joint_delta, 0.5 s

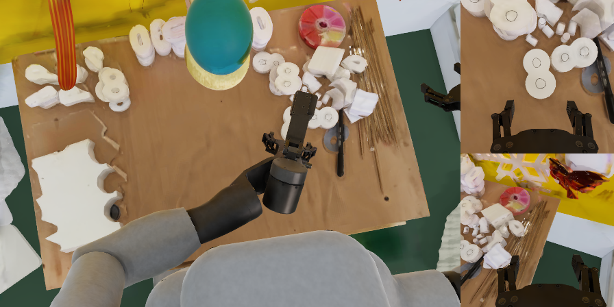R joints -20 21 36 -91 -1 16 59, 355 -425 163, 74 33 -58, 38 -92 -3, 72. L joints -21 2 77 -79 -71 31 59, 299 -127 52, 42 -20 -89, -43 -90 0, 72. Camera 108 30 1248, 15 -2 -99, -16 -99 0

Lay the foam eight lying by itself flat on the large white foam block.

L487470512592521465441484
